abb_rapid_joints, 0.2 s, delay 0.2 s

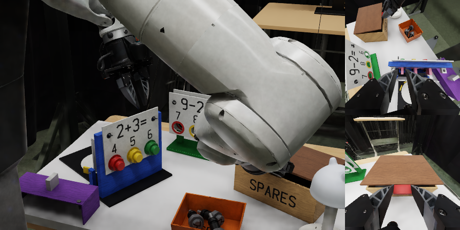R joints -102 -36 63 -96 70 0 -39, 402 -400 110, 72 -28 -63, -37 -93 0, 40. L joints 7 -85 28 -49 -42 1 -59, 454 -63 202, -20 -40 -90, -89 45 0, 19. Camera -434 -465 611, 86 30 -42, 33 -94 0
T_ROB_R: MoveAbsJ [-101.6,-36.2,63.1,-95.7,70.2,0.4,-39.2], vmax, fine, tool0;
T_ROB_R: g_MoveTo 39.8;
T_ROB_L: MoveAbsJ [7.3,-84.6,28.1,-49.3,-42.4,1.4,-58.5], vmax, fine, tool0;
T_ROB_L: g_MoveTo 19.1;

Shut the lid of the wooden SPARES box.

T_ROB_R: MoveAbsJ [-100.5,-37.4,62.4,-93.7,70.6,1.5,-38.3], vmax, fine, tool0;
T_ROB_R: g_MoveTo 0.0;
T_ROB_L: g_MoveTo 19.0;
